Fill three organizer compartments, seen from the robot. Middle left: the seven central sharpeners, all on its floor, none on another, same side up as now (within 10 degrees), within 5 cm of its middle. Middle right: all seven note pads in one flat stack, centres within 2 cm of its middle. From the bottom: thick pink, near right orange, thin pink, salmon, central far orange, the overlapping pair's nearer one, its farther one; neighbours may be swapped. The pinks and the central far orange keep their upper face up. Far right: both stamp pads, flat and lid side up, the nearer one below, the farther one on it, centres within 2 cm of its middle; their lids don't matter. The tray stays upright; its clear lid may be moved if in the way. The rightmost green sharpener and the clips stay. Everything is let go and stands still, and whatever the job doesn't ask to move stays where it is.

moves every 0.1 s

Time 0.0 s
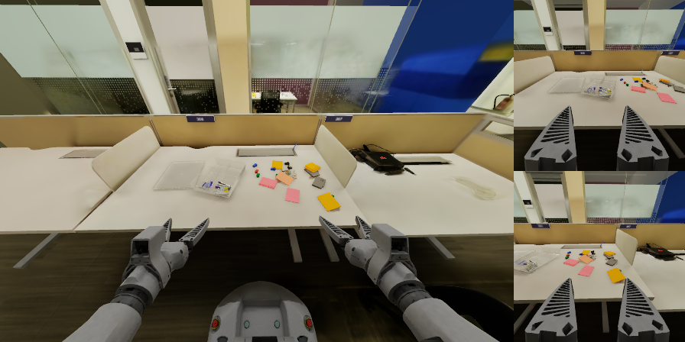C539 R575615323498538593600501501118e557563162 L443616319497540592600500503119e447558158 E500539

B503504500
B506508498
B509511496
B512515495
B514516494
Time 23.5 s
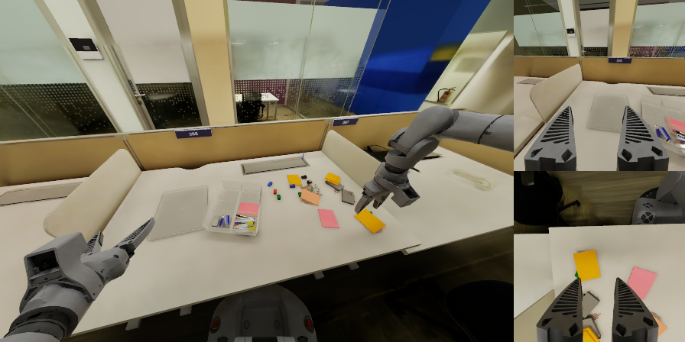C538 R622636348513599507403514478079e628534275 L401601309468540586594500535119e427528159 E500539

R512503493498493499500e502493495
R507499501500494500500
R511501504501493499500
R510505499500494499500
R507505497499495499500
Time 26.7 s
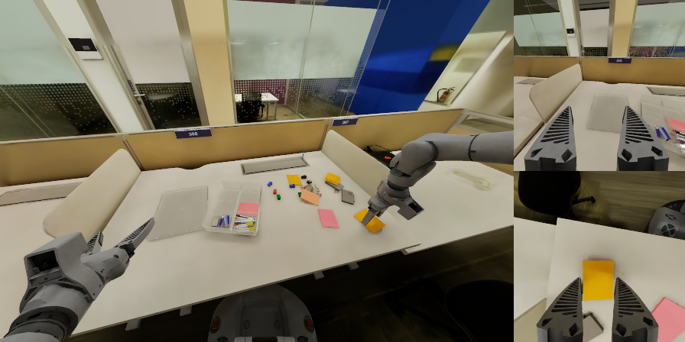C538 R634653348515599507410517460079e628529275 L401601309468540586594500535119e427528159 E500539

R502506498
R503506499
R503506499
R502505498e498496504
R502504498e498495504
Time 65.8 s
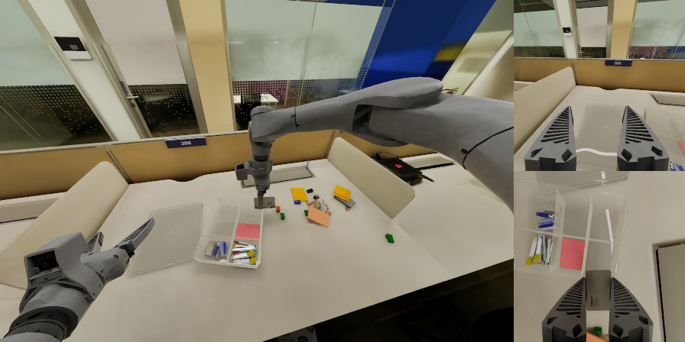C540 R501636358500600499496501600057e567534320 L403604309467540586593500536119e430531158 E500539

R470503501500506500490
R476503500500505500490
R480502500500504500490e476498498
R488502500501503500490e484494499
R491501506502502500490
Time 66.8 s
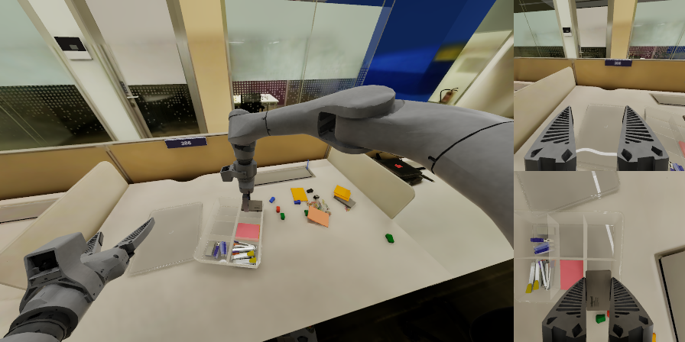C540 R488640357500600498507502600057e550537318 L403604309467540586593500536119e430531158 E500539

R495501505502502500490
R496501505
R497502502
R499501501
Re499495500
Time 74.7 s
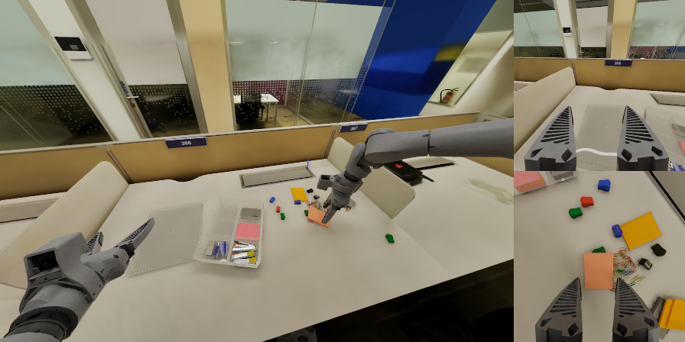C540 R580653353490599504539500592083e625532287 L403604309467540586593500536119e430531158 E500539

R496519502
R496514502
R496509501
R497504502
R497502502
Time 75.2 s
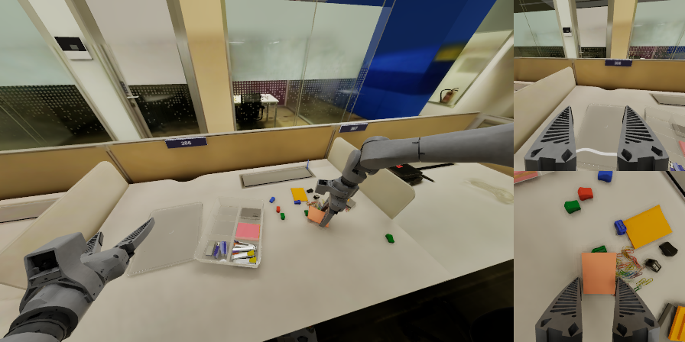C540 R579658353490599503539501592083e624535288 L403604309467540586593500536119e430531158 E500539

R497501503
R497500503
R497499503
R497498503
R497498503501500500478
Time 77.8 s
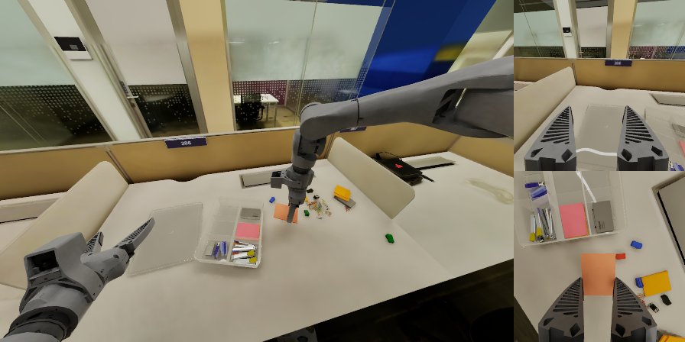C540 R533637344500600501524499597072e596525313 L403604309467540586593500536119e430531158 E500539

R465503492499496497490e461490516
R464502492499496497490e458485514
R463499498501495497490
R463499497501495497490
R463500494500496498490
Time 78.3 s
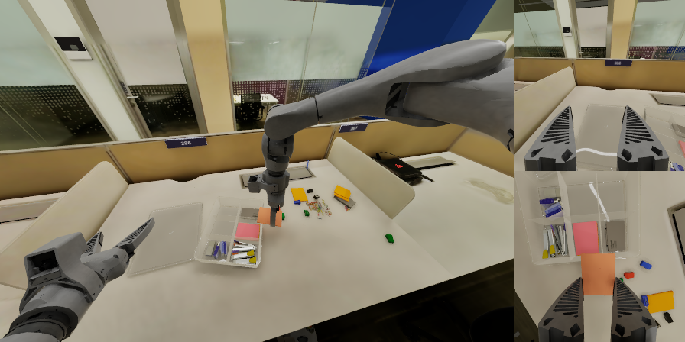C540 R516637339505600500517499599072e576522319 L403604309467540586593500536119e430531158 E500539

R464502493500496498490e456489504
R466503493500496497490e455486501
R467500497500496498490
R473501497500497498490
R480502498
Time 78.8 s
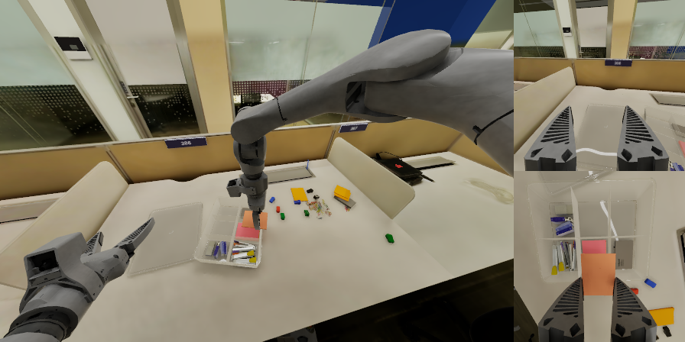C540 R502638336508600499512500599072e559520319 L403604309467540586593500536119e430531158 E500539

R484502496e476487495
R488504496499498499490e479484495
R488502503
R491503503
R495504502
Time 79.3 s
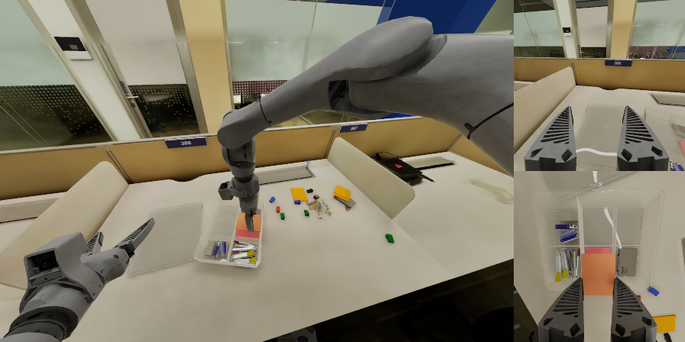C540 R495639334509600499510500599072e550517317 L403604309467540586593500536119e430531158 E500539

R496505501e489493496
R496505501500499499490e488492496
R494502502
R495503503
R498503503
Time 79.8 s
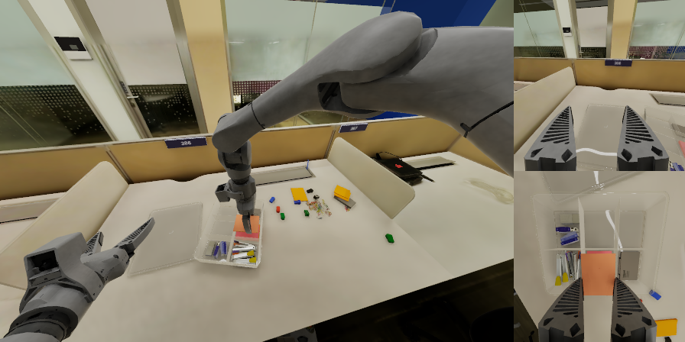C540 R493641334510600498509501600072e546516316 L403604309467540586593500536119e430531158 E500539

R500502502
R501502502
R501502502
R502502502
R501501502
hold
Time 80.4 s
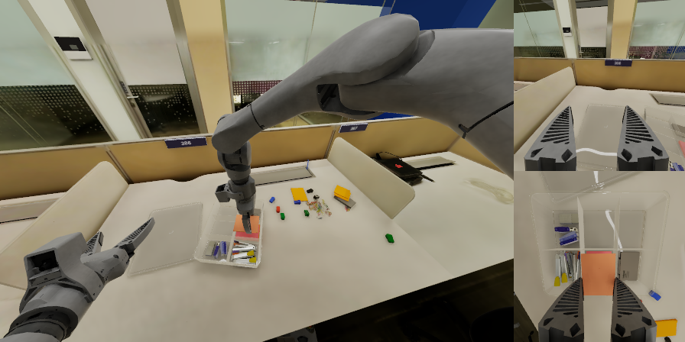C540 R493641334510599499509500600072e546516316 L403604309467540586593500536119e430531158 E500539

hold
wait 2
R501506501
R501512501
R500514500
R500513500
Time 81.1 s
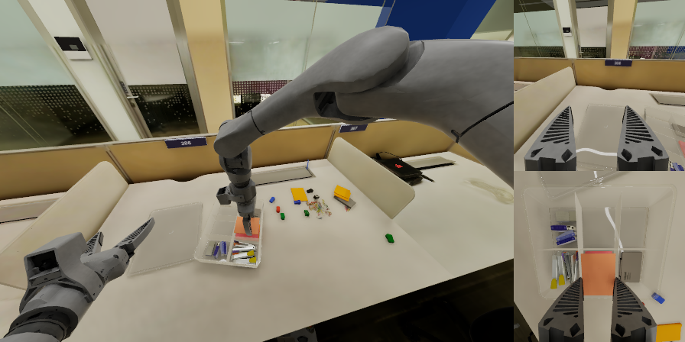C540 R493646334510599498509501600072e546519317 L403604309467540586593500536119e430531158 E500539

R500512500
R500511501
R499508501
R499506501
R500503501501499500514
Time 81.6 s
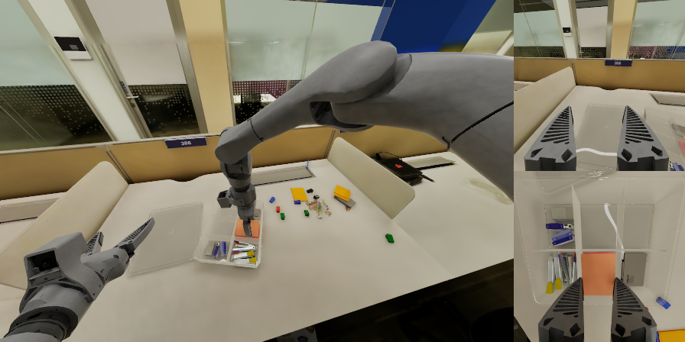C540 R493650334510599498509501600072e545522317 L403604309467540586593500536119e430531158 E500539

R500501501501499500505
hold
hold
hold
R499487501
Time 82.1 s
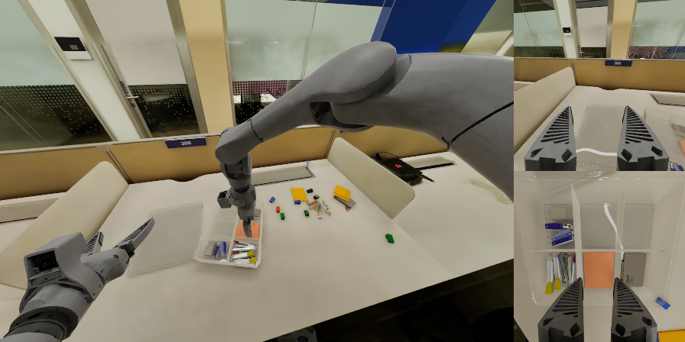C540 R493649334510599499509500600073e546521317 L403604309467540586593500536119e430531158 E500539

R498474501
R507467504500494500500
R518468507499488501500
R526479511498484502500
R531491513498483502500
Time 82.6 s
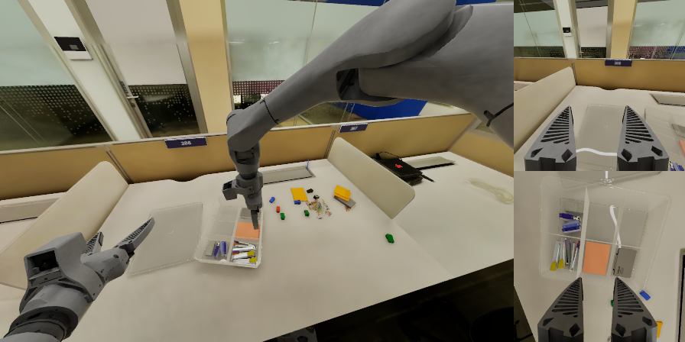C540 R500638338509600499490502600074e554510317 L403604309467540586593500536119e430531158 E500539

R534497512498483501507
R533497511498482502507
R532496511499482502507
R532496511498482502505
R531497512498482502500e537494495
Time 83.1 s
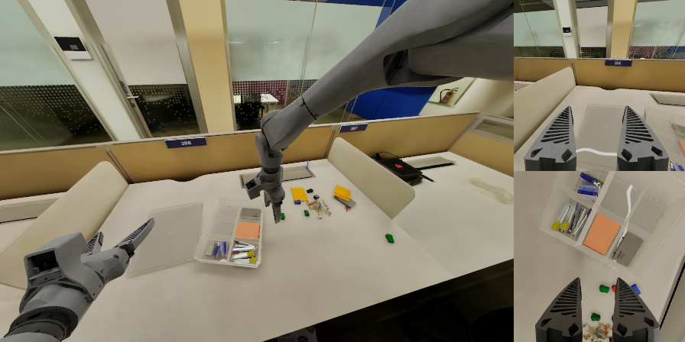C540 R516638344508600499462504592083e568503316 L403604309467540586593500536119e430531158 E500539

R531497512499482502500e537497494
R532499509498483502500
R532498510498483502500
R531497512499482503500
R531497513499482503500
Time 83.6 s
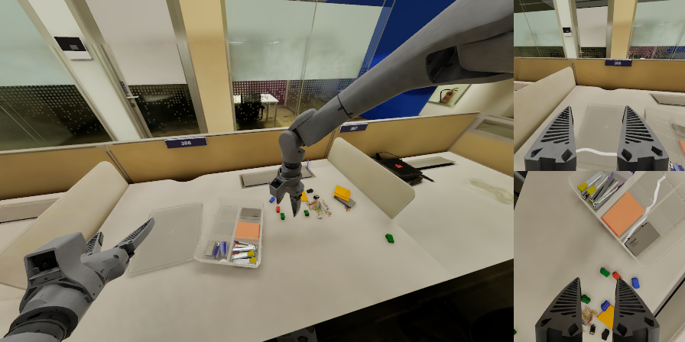C540 R535639352506600500431504572083e586502312 L403604309467540586593500536119e430531158 E500539

R531496513499483502500
R531496514499483502500
R531497514499482502500
R532498514499482502500e524511492
R532498514499482503500e523513492
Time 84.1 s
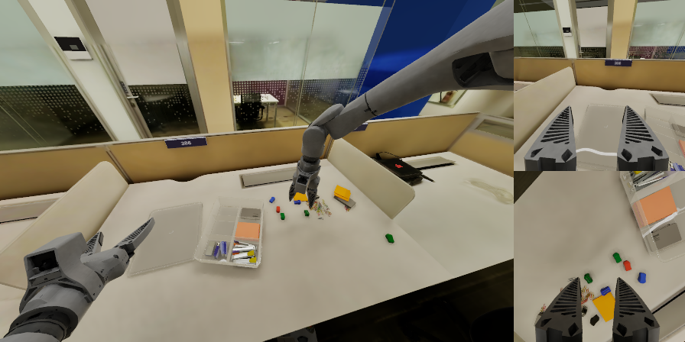C540 R552638359504600500411504546083e596504308 L403604309467540586593500536119e430531158 E500539

R532500512499483503500
R529500512500484502500
R524500510500486502500
R518500508499489502500
R515500506499492502500
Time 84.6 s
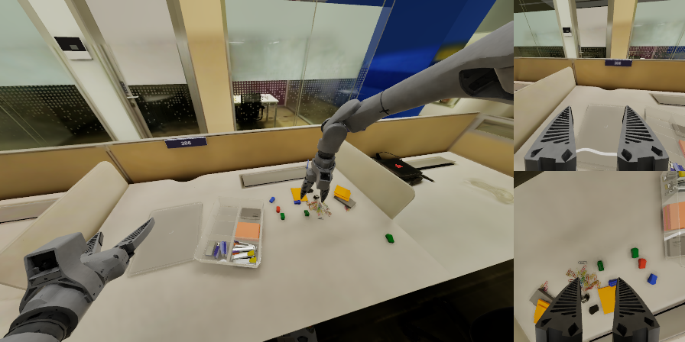C540 R566638364502600500402502522083e602509307 L403604309467540586593500536119e430531158 E500539

R511501505500493502500
R508500504500494502500
R505500504500495501500
R501499503
R499500502500498502500
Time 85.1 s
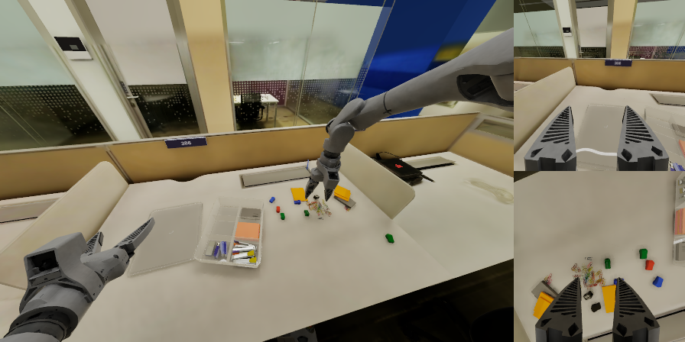C540 R571638366502600499401502513083e603511307 L403604309467540586593500536119e430531158 E500539

R500500503500497502500
R501501503500497501500
R500501503501497501500
R500501503501497501500
R499500502
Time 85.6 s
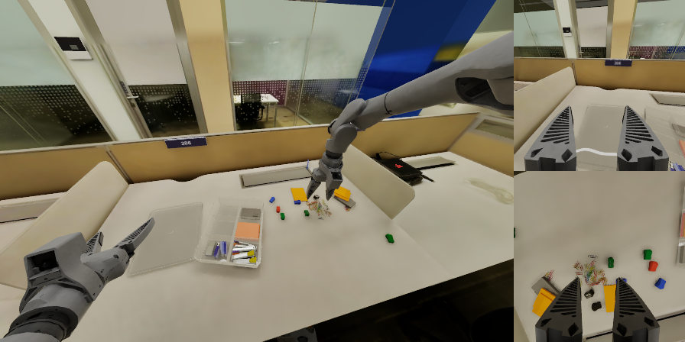C540 R574639367502600500400502508083e603512307 L403604309467540586593500536119e430531158 E500539

R497500502e502506500
R496499502e502505500
hold
hold
R498499501
hold
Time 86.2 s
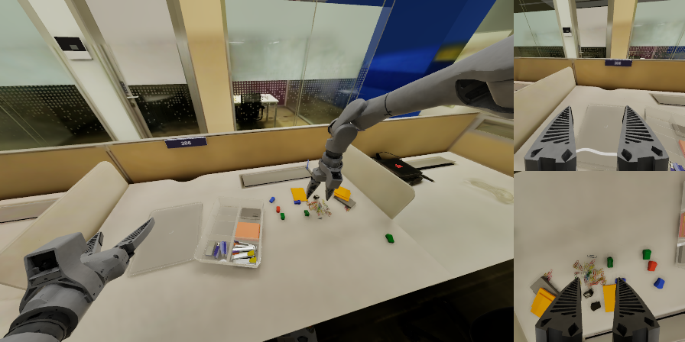C540 R573639367501600500400501508083e603514307 L403604309467540586593500536119e430531158 E500539

hold
B507498503
B511496506
B516495509
B519494511
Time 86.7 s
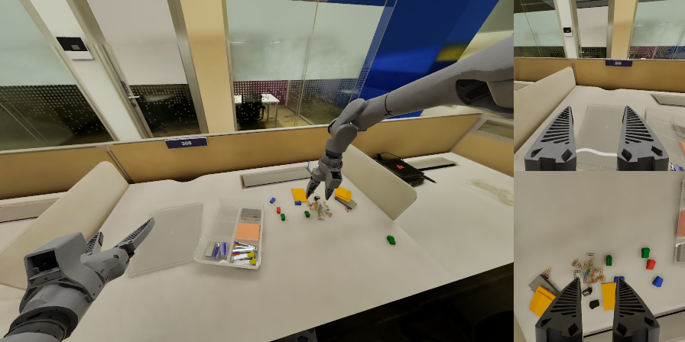C540 R573639368501600500400501508083e603514308 L403604309467540586593500536119e431531159 E500539

B520494512
B521494512
B521493512
B521493512
B521493512
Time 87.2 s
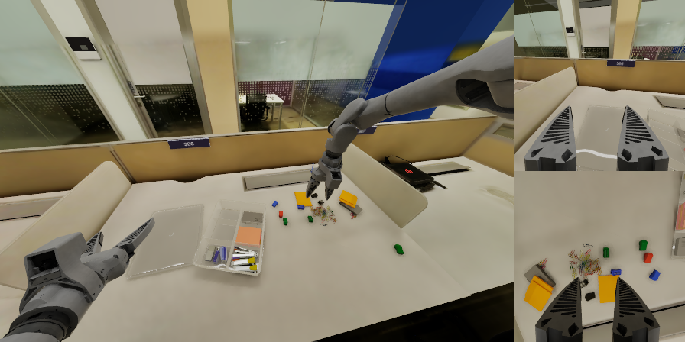C538 R571633373501600500400501508083e602508313 L402598314467540586593500536119e429525164 E500539

B521493512
B521494512
B521494512
B521494512
B521493512
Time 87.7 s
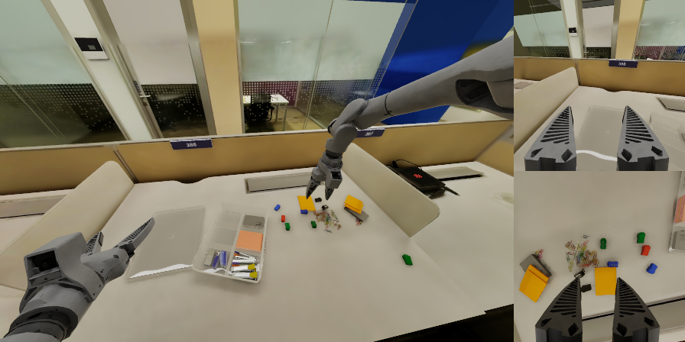C539 R568639368501600500400501509083e598514307 L398603310468540586594500535119e424531160 E500539

B521493512
B521493512
B521493512
B516494509
B512496506
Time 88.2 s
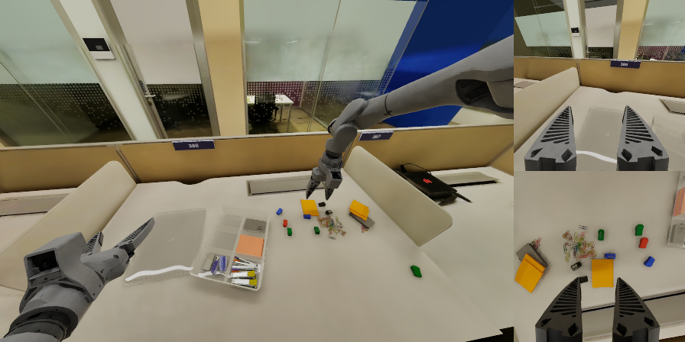C538 R572635368501600500400501508083e603510307 L403600309467540586593500536119e430527159 E500539

B507497503
B505498501
hold
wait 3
R494511494500499501500
R488523489
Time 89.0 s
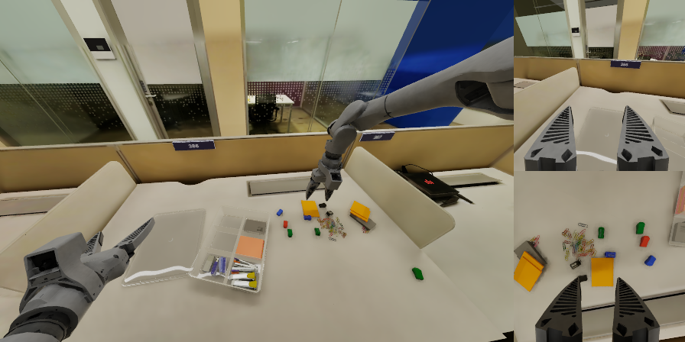C538 R572638367501600500400501507083e603511307 L403600309467540586593500536119e430527158 E500539

R488531491
R494533496
R497521498
R498519499
R498520501
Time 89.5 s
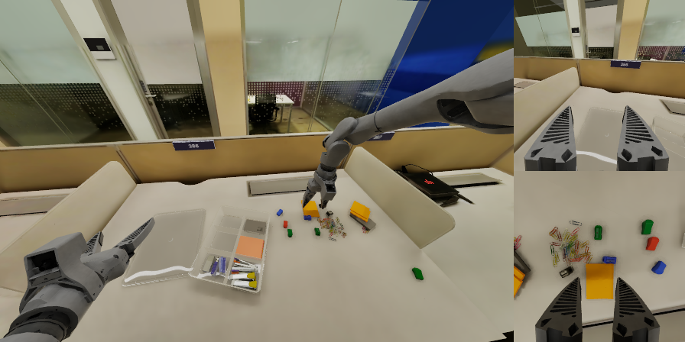C538 R570650365500600500400500507083e603517308 L403600309467540586593500536119e430527158 E500539

R498521500
R497513501
R497508501
R497507501
R498506501e500508501
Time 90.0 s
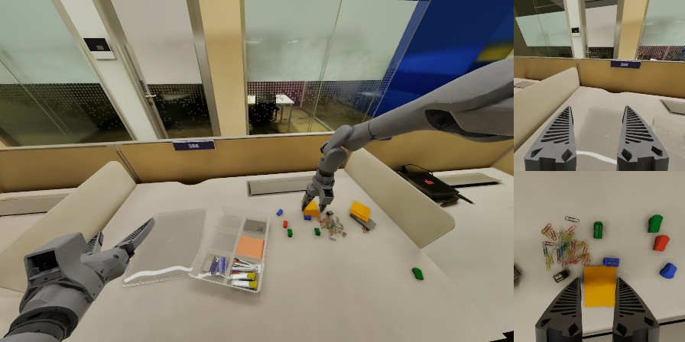C538 R570655365500600500400500507083e602521309 L403600309467540586593500536119e430527158 E500539

R498504502e500507500
R501503500
R501502499
hold
hold
R500500500500499500495
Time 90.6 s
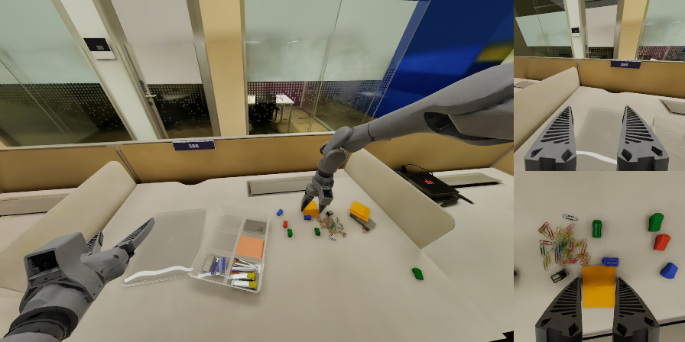C538 R570657365500600500400500507083e602522309 L403600309467540586593500536119e430527158 E500539

R500500500500499500495
R498500500500500500495
R498500500500500500495
R498500500500500500495
R499500500500500500495
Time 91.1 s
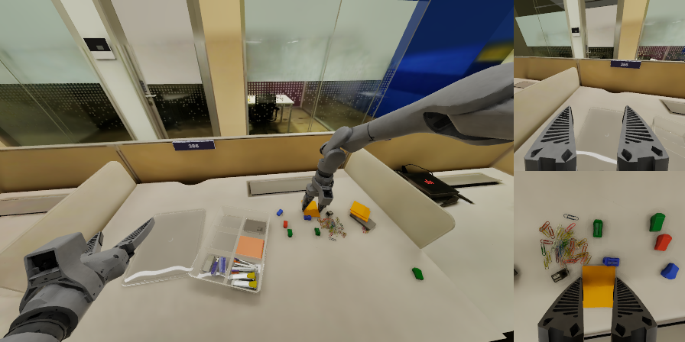C538 R570657365500600500400500506073e602522309 L403600309467540586593500536119e430527158 E500539

R499500500500500500495
R499500500500500500495
R500500500500500500495
R500500500500500500495
R500492500500500500508
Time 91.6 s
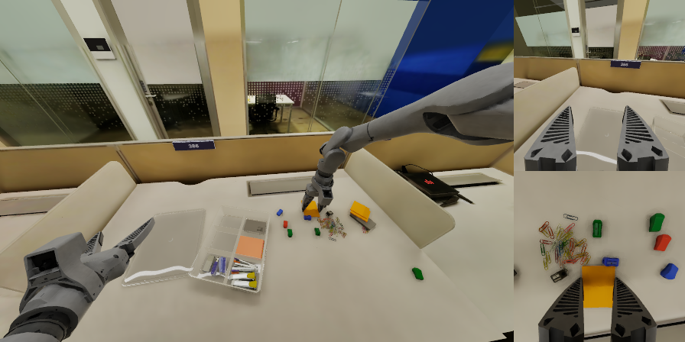C538 R569656365500600500400500506071e602522309 L403600309467540586593500536119e430527158 E500539

R500484500
R501486500
R501494500
R502499498
R502499498
R501499498
R502499498
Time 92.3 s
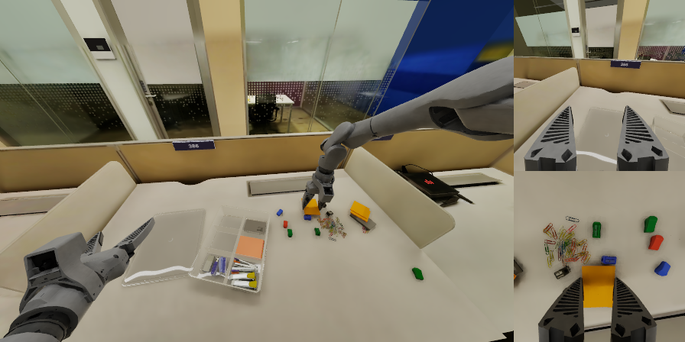C538 R569653365500600500400500506072e602520309 L403600309467540586593500536119e430527158 E500539

R501500498
hold
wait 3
R499489499500502500490
R497478498500504500490
R490471497500510500490
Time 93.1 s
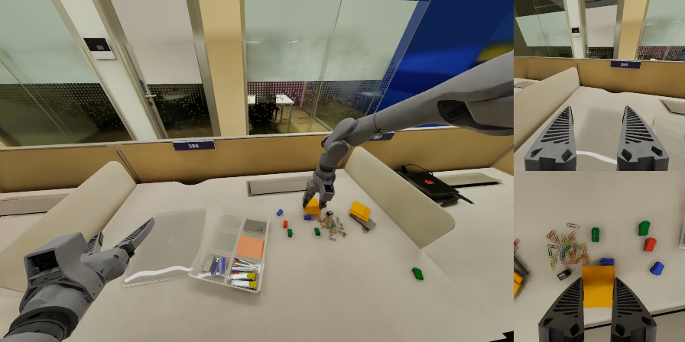C538 R568648363500600499401500511071e603516308 L403600309467540586593500536119e430527158 E500539

R483470494501516500490
R477475491501518500490
R474479488501518500490
R473484486501517499490
R471487486501517499490e501492497
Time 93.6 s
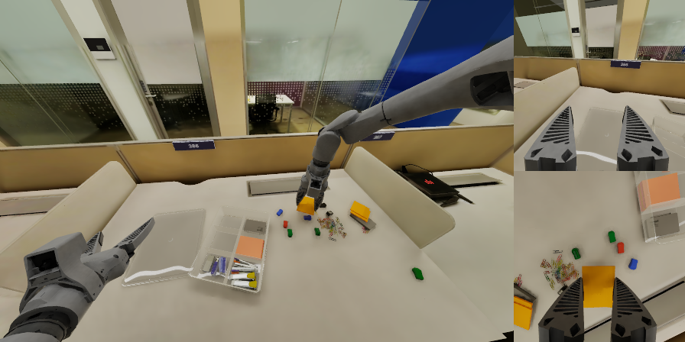C538 R556637356500600499409501541071e604507305 L403600309467540586593500536119e430527158 E500539

R468490486501517500490e499495499
R469493483501518500490
R469495483501518500490
R468495484501517500490
R468497485501517500490
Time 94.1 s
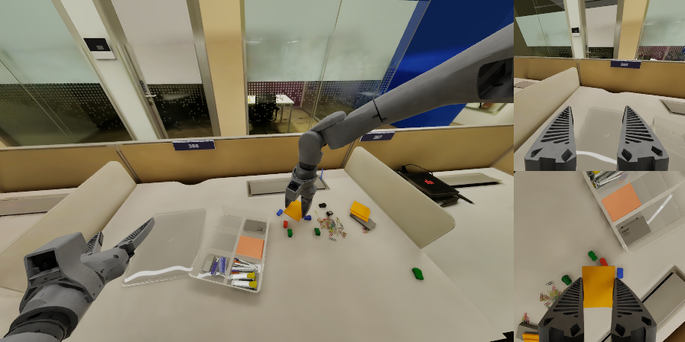C538 R540634347499600499427500568071e601505307 L403600309467540586593500536119e430527158 E500539

R467498485501517499490
R468500483501517499490
R468502482501517500490e482512513
R469502482500517500490e482517513
R470504481500517499490
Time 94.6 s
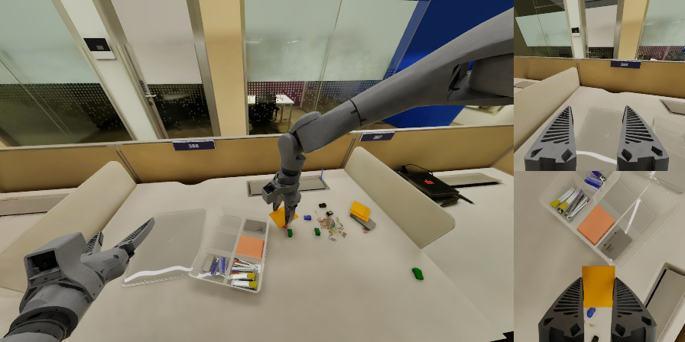C538 R523633338499600500451500587071e592509312 L403600309467540586593500536119e430527158 E500539

R470504481500517499490
R470504481500517499490
R470503482500517499490
R471503483500517499490
R471504482500517499490
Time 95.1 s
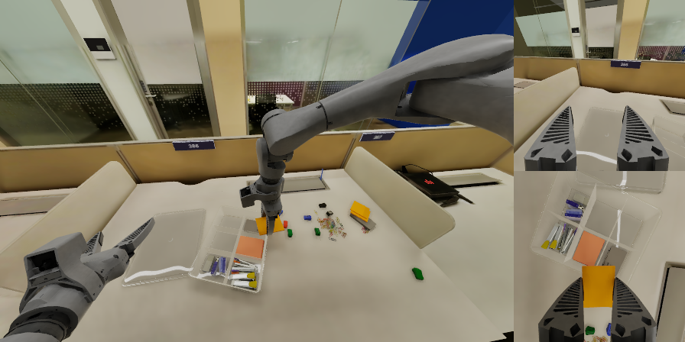C538 R507633329499600500481500598071e578519318 L403600309467540586593500536119e430527158 E500539

R471505482500517499490
R473506482500516499490e468517504
R477506485500513499490e473497502
R478501496502511500490
R486499502502506501490
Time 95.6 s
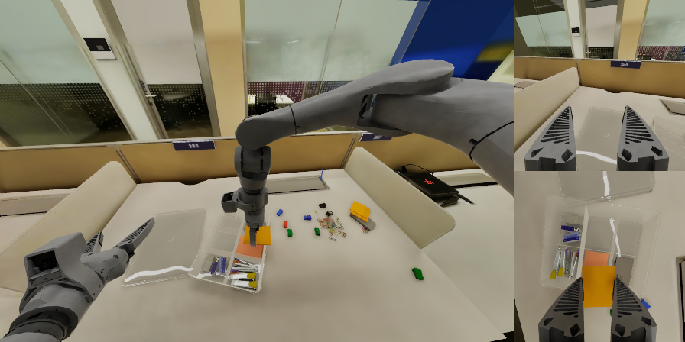C538 R496635321500600499504501600071e565524320 L403600309467540586593500536119e430527158 E500539

R490502501502505500490e489481499
R490505498501506500490e486477498
R486501503503505501490
R489501503502504500490
R493502501501504500490
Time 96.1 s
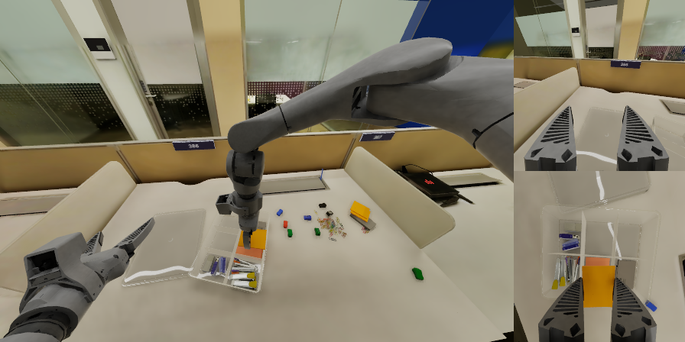C538 R492636319500600499513501599071e560518320 L403600309467540586593500536119e430527158 E500539

R494502501501503500490e491488498
R495502500501503500490e491487498
R493500500
R494501502501503500490
R495502502501503500490
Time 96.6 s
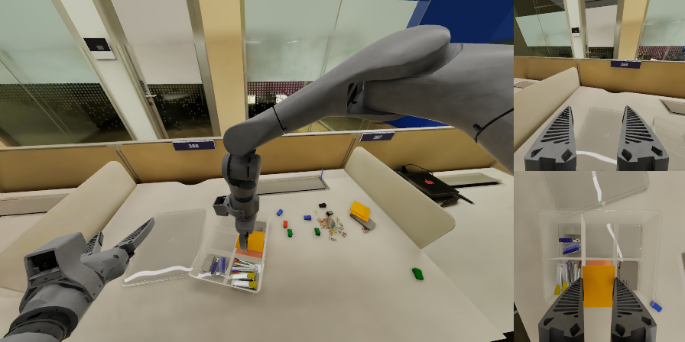C538 R490638317500600499518501598071e557515319 L403600309467540586593500536119e430527158 E500539

R497501503
R499500502
R500500502
hold
hold
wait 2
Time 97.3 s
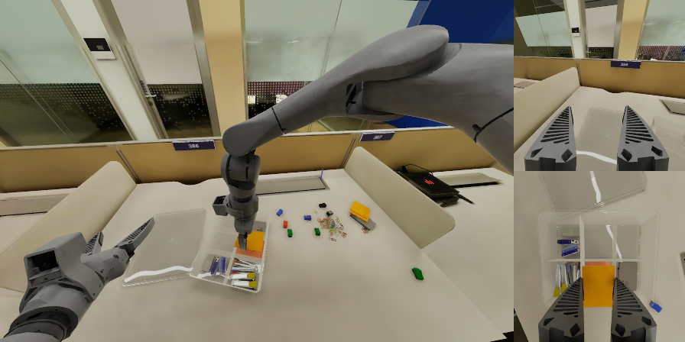C538 R489638318500600500519500598071e557516319 L403600309467540586593500536119e430527158 E500539

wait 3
R500505500
R500510499
R500512500
R500511501
R499512501
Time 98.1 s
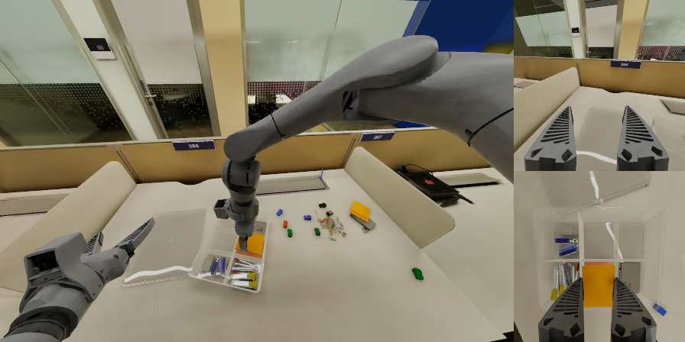C538 R489642317500600500519500598071e557518319 L403600309467540586593500536119e430527158 E500539

R499512502
R499509502
R500506501
R500503500500499500514
R500502501500499500505
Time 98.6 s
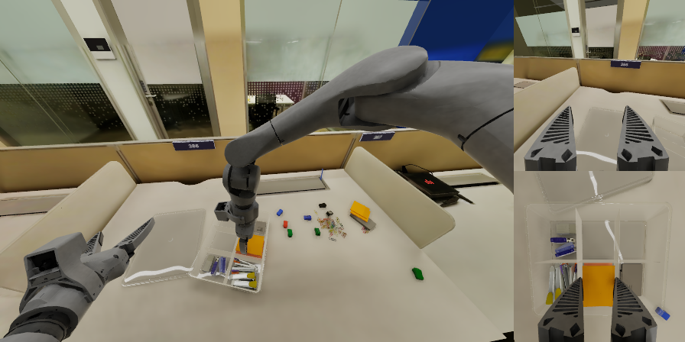C538 R489645318500600500519500598074e556520319 L403600309467540586593500536119e430527158 E500539

hold
hold
hold
hold
R500487500
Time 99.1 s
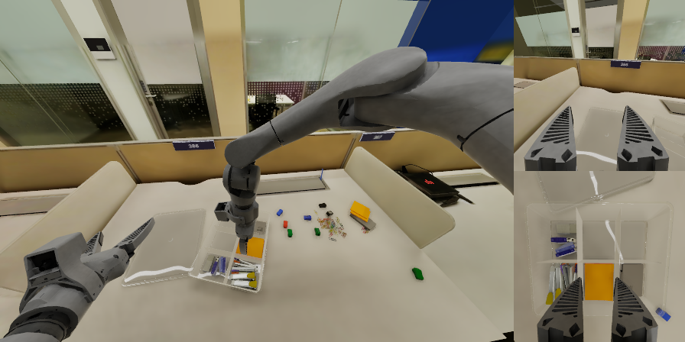C538 R489645318500600500518500598076e557520319 L403600309467540586593500536119e430527158 E500539

R500474500
R512472504500497500500
R526478508500495500500
R532482510500494500500
R533488510500493501508
